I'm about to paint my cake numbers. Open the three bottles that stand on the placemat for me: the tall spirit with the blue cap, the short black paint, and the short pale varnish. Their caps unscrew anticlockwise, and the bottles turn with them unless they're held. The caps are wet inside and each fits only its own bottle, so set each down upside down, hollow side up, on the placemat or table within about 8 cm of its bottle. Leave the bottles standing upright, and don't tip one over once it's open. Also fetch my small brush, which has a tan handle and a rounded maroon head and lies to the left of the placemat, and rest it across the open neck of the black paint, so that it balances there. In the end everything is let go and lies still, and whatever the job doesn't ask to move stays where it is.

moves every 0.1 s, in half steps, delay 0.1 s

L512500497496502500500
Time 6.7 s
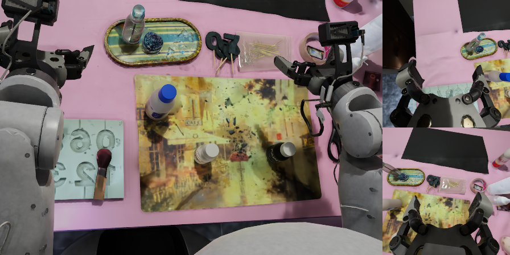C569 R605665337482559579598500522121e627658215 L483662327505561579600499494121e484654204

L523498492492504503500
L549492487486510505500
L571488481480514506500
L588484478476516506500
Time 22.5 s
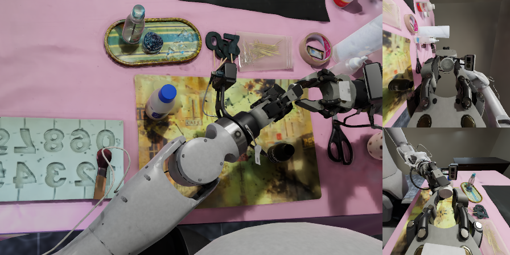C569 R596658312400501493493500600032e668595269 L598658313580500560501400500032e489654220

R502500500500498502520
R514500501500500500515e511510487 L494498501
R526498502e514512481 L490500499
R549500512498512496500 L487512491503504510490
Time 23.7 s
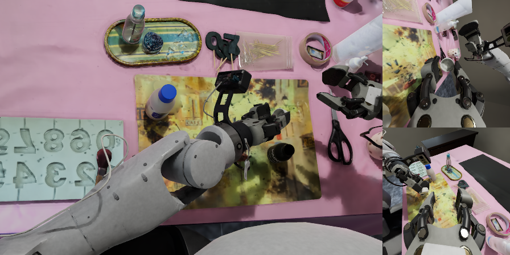C569 R612659319411527538542510590051e684592237 L596671302584532544545413478032e478651230

R516482521492548483500 L511540463518522545490e501488536
R518482522490552479500 L512546459519524551490
R516482523486554477500 L514546457521526554490
R512480519484552481500e500496480 L516546454523528554490
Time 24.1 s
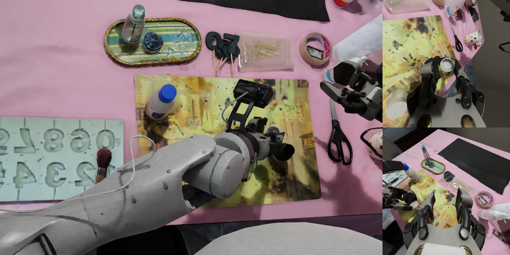C569 R617659324437546563573507568051e686595220 L597681295574556537567438460032e478647239

R507482515481552486500e501488512 L514548455523530556490
R503496506471552491500 L514556459521528556490
R492494505467550495500 L515556463523528554490e571472552
R491490507466548501500 L515558468518524547490e571484530
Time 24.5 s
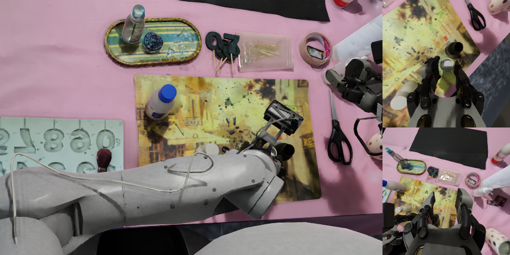C569 R621658327472564571595509529051e686593223 L599692286554577535575475439032e487641253

R487490507464546505500 L516560474513518537490
R491492507464542505500 L511554489510510525490
R493490511468538505500 L508546495507506515490
R497492512474536504500 L504534500503504508490
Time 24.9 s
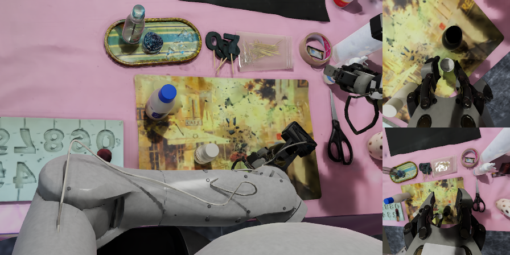C569 R621658326492583556598516491051e683587240 L602703282539584537571498430032e498639256

R497492512478532504500 L502522500e506518477
R509490513478532500500 L500516500e502520474
R514486519478534498500 L500516496
R509490515474538500500 L498512500
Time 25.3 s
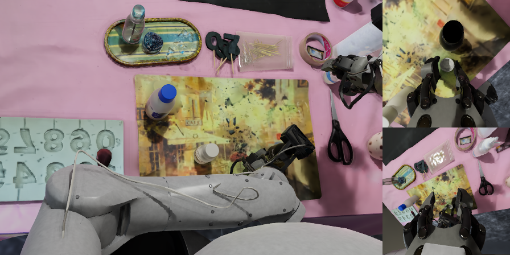C569 R619658325499593538591517462051e676572253 L603707283538585537570500428032e501641253

R509492513472540501500 L500506500
R511494513470544501500
R511496513466546503500
R511496515476534500500 Le501510486
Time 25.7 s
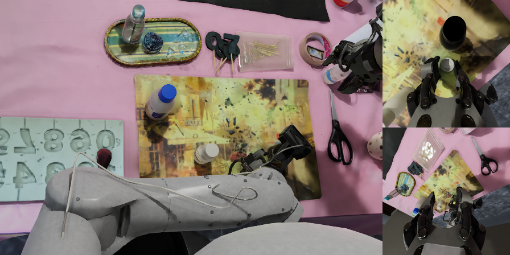C569 R619658324501599513574508433051e665559263 L602708283538585537570500429032e501642252

R513496515486522497500e442460529 Le501512484
R509500507492510497500e455468516 L500502498498498498521
R511498509499502494500 L500500500500500500521
R507498507 L498500500500500500515
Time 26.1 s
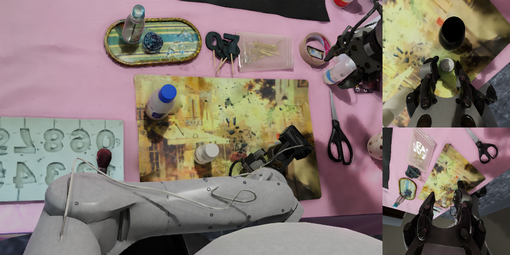C569 R620657325501600501564500423051e655551268 L603708282538585537570499429042e501643251

R507500505e490490501
R507500505e490492501
R507500505
R504500504
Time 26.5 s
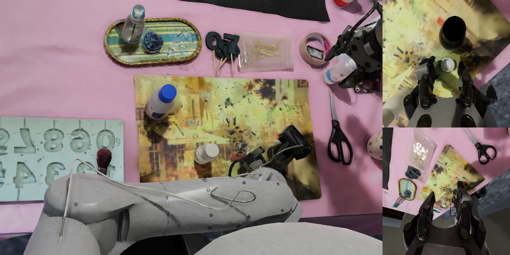C569 R620657326502600502564500423051e653550269 L603708282538585537570500429051e500643250

hold
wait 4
R487504491500504500500 L496490496504500498500
R474508482500506502500 L491480493508500495500
R446520459500510500500 L473458488511500489500
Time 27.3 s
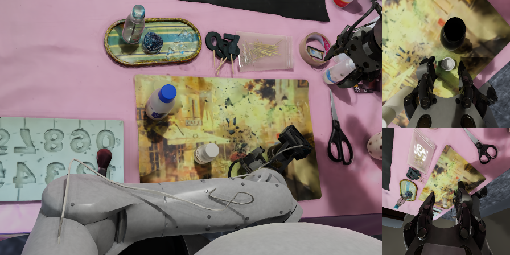C569 R619658325502600502562500422051e651549269 L602706282539584539570500429051e498643250

R424528443500516500500e427458515 L459440486513502487500
R407536424496516500500e407456521 L435422490513502487508e406506480
R409536424498518496500 L421408495513504487508e395500473
R402540419498518496500 L406426501511502485509
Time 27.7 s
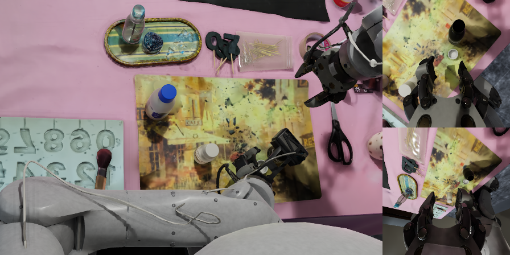C569 R602663314500600503550502414051e639544272 L592693280547576545569501428056e483643248

R398540415498518498500 L400444503513502485505
R398542417496518500500 L392488504515500485506
R400544417496520500500e536612563 L392516502515502485500e379472407
R420548433496524500500e591674572 L405536497509500489500e410474416
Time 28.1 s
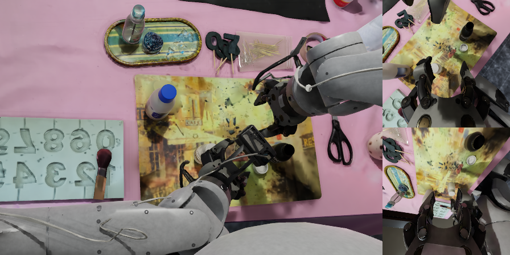C569 R583671300502600503536502407051e627547278 L572684282557564552567500426064e459639239

R424554435493538509500e578684559 L428532501507498491500
R452548454491532509500 L462520499504500496500
R478536476494522505500 L482512500
R493518495498512502500e512540503
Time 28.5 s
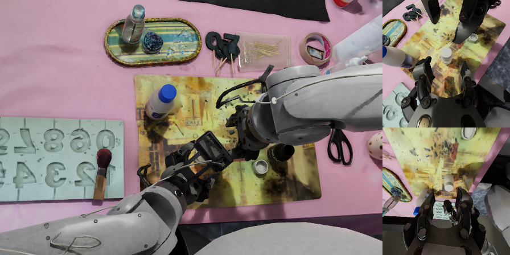C569 R571680291501600501516501401051e637572288 L560689282560558555567500426065e447635228

R497506494e514526501
hold
hold
hold
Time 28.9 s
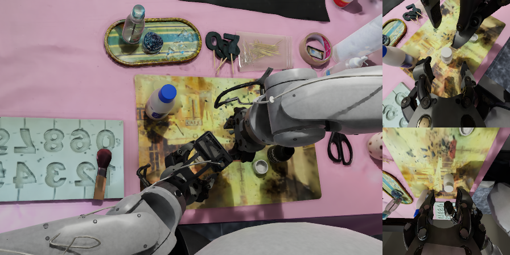C569 R571682290500600500513500401051e638576288 L560689282560558555567500426065e447635228

hold
R496506498 L502508504504502496500
R489512495 L507516509509504489500
R481526490e495552509 L511540515514508483493
R473538486e493572509 L516552521520510476493
R474542482 L516556521520510476494
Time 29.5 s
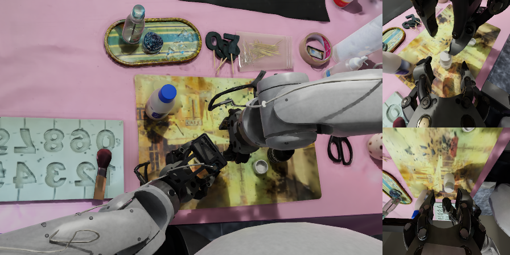C569 R568685290500600501513501401051e637581289 L563692284569545556563500423062e448637227

R481540486 L516552521520510476500
R487530493e500554498 L514538517514508483500
R495526494e509556493 L509530511509504489500
R497518494 L509514507507504491500
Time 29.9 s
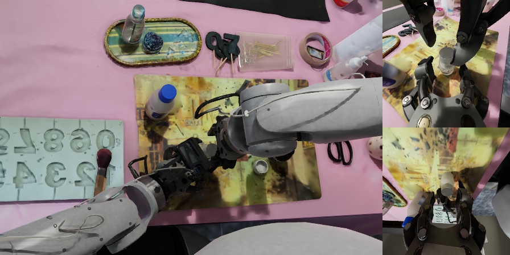C569 R565692288500600501514501401051e635591290 L566701287579527556558500419058e454641226

R500512496 L506510503504502496500
R500504500500500500470 L504504502502500498470
R500502500500500500470e506516495 L504500500502500498470
R500500500500500500480e506516495 L502500500500502500480
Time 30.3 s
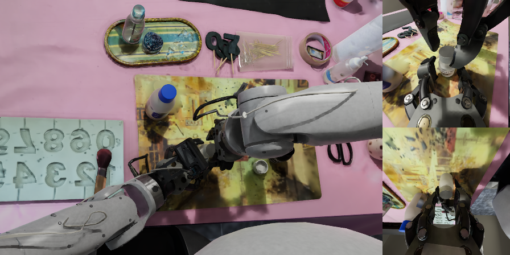C569 R565694287500600500513500401036e636595289 L567702288580522556557500418043e456643227

R500502500500502500490 L502500500500502500488
R500502500500500500490 L502500500500500500488
R498500500500500500490 L502500500500500500488
R498500500500482500490
R500500500500464500490
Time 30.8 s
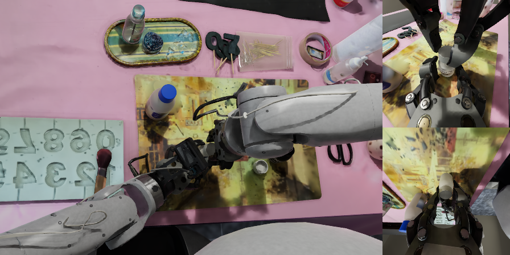C569 R565694287500600500516500401032e637596289 L567702288580522556557500418039e456643227

R500500500500450500490
R498500500500442500490e500504500
R498500500500438500490e500506500
R498500500500438500490
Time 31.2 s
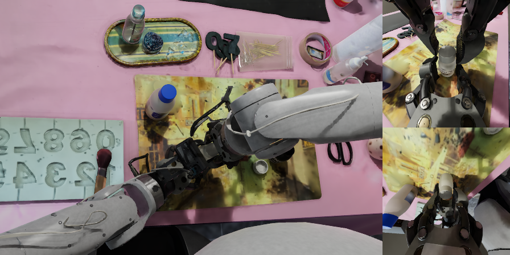C569 R565694287501600500552500415032e636595289 L567702288580522555557500418039e456643227

R498500500500436502490
R498500500500436500490
R498498500500436500490
R498498500500436500490
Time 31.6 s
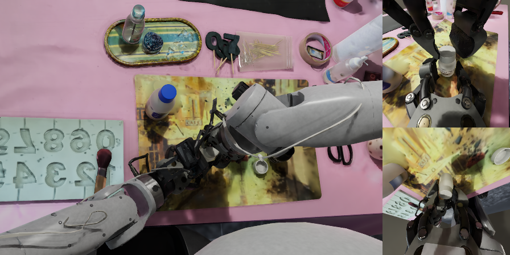C569 R565694287500600500586500449032e635594290 L567702288580522555557500418039e456643227

R498498500500438502490e486476505
R496498500500442502490e469446511
R498494502502462500490
R496492502502482500490
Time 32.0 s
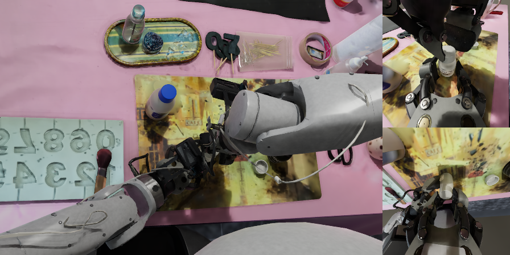C569 R566694287500600499599500488032e633588291 L567702288580522555557500418039e456643227

R496486500502492500490e478460504
R496482500e474450504
R498480502
R496484500
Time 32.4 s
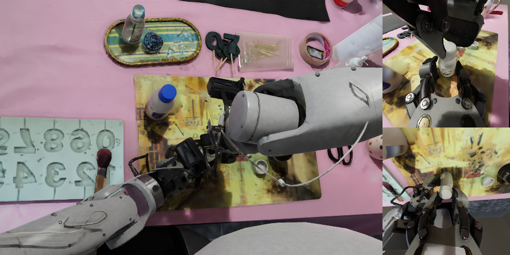C569 R565691287500600500600500494032e629581291 L567702288580522555557500418039e456643227

R498492500e486474499
R498496500e486478499
hold
hold
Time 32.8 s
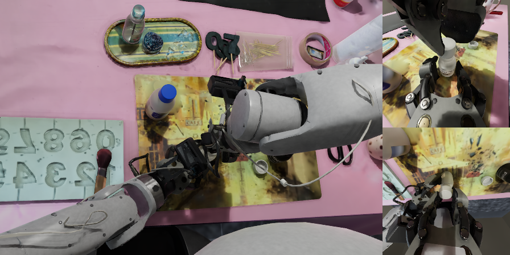C569 R565690288500600500600500494032e627578291 L567702288580522555557500418039e456643227

hold
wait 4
R498496500 L498500500500500500525
R498492500 L500500500500500500526
R498482502e482460496 L496498496500500500519
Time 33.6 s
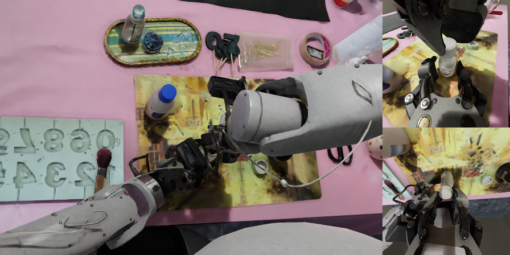C569 R565689287500600500600500494032e627576291 L568702288580522555557500418052e456643227

R500474502e477444492 L491496495
R503468508504496502490 L476490484
R499466508509494505490 L464484477
R493464515520484516490e512448481 L453476474496500498500
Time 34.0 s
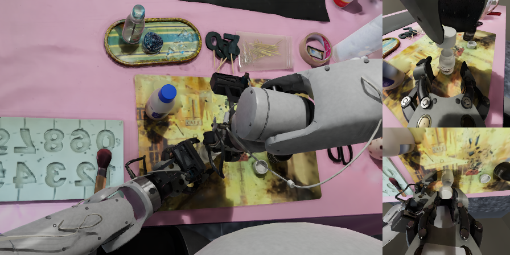C569 R565684287499600502600501496032e625569290 L565700286580522555557500418064e453641225

R488462521530472525490e526446478 L452468476491498493500
R496462524539464531490 L459456494478498482500
R490462527544460538490 L465448511466498475500
R494462525544460538490 L471436533459496468500
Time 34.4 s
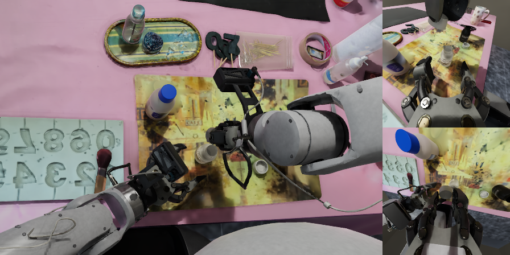C569 R561677293475594523596520521032e632561286 L557693282582522552556484419064e445635222

R494464525546460538490 L476430542452496462500
R494464525546460538490 L478428546450496462500
R496468524544460538490e555520483 L476430546452494462500e484482495
R497468528544462538490e549532487 L478430544452494462495e488486495
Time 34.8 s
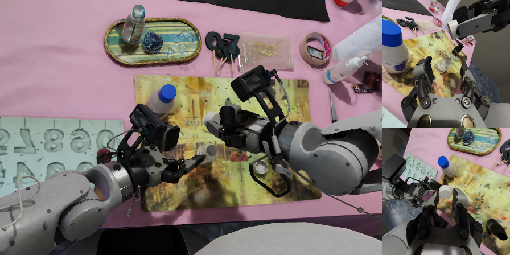C569 R557667298439570538574532560032e643561281 L552680289587517547547442434064e439629223

R499472532544464538490 L478432544450496462500
R497472530544462538490 L478430544450496460500
R497474530546462538490 L476430544452496462500
R497476532545462536490 L480432542452496462500
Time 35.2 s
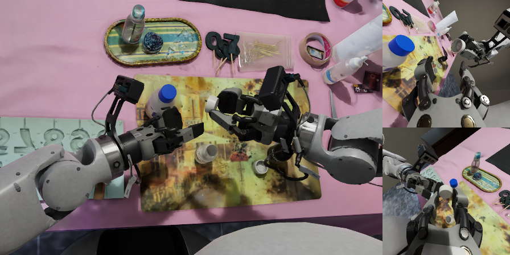C569 R554658303411534532541525588032e648568281 L548666297589509544526410465059e437626223

R495478531543462534490e501568516 L482432544452496462500
R494482525535470529490e497558512 L498446540463498471500
R496486522526478524490 L509458537474498480500
R497494512515488511490 L527474532487498487500e523526512
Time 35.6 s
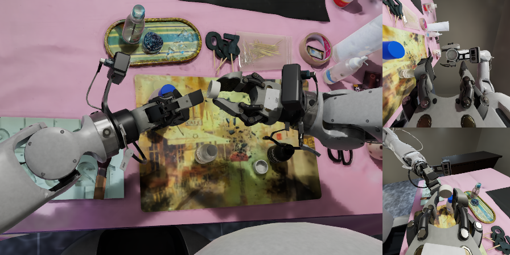C569 R552653307401504513514505599032e648579284 L547655304590502544504400496059e436624226

R497500508506496503490 L537486529495498494500e532534515
L532496521
L520496516
L507500511
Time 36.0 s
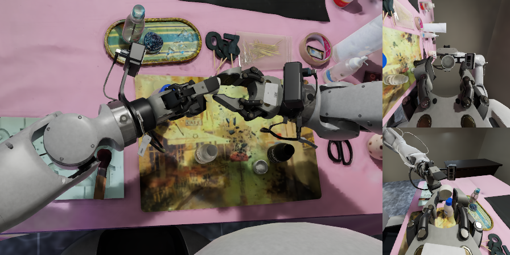C569 R552652309400500510510500600032e646581285 L553652308589500545500400500059e441629228

L503500506
hold
hold
hold
L499498506500500500484
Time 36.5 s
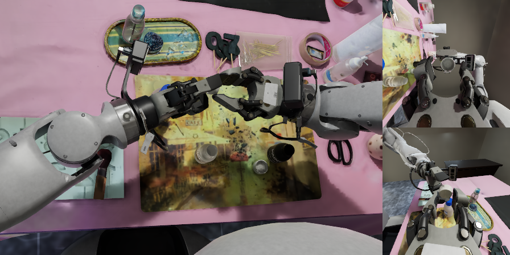C569 R552652309400500510510500600032e646581285 L554652309589500545500400500059e441629229

L499496508500500500484
L499494506500500500467
L498496504500500500475
L500498502500500500485
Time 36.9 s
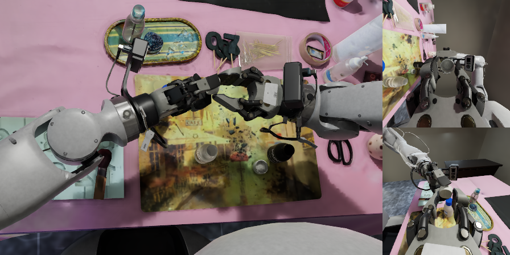C569 R552652309400500510510500600032e646581285 L554652310589500545500400500034e442629230

L500498502500500500489
L500498502500500500489
L500498502500500500489
R500500498500500500521
R500500498500500500521
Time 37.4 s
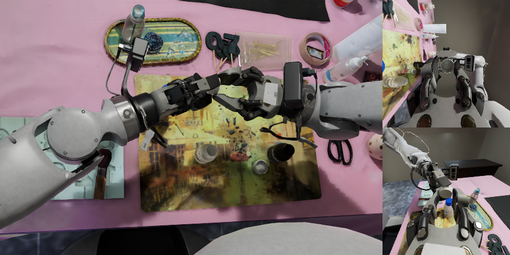C569 R552652309400500510510500600034e647581285 L554652310589500545500400500032e441629230

R514500499500500500515 L496498500
R526500498 L490500501
R546502502495508494500 L485510493505502508490
R559502505493514489500 L483520488507506515490
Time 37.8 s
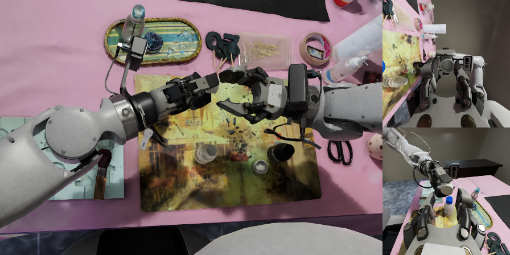C569 R555652308400501510510500600051e649580284 L553652310589501545501400499032e441628230

R554504515484528477500 L491538473515512533490
R544504524477538468500e556442449 L497554462522518546490
R530496525475544464500e547432445 L504564453527522556490
R523492532472552460500 L505570449530524562490
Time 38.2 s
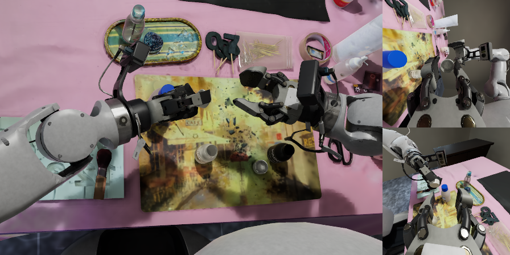C569 R565655312407523530532509594051e656571277 L551661305591520537527405485032e438625230

R516494527470550459500 L509568445530526564490
R512494523470548459500 L507570445530526564490
R510494525472548458500 L509568445530526562490e512508517
R506494524472546458500e463464507 L513566443530526562490e522516524
